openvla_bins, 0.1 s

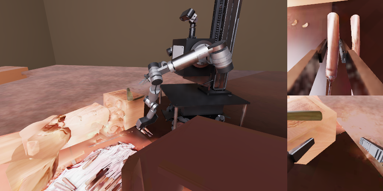R -31 -113 1501, -78 61 13, -10 -34 94, 92. L -15 279 1217, -30 66 69, 81 -21 55, 21. Camera 702, 0 -94 -34

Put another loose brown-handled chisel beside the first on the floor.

128 128 128 128 128 128 255 128 128 128 128 127 128 100
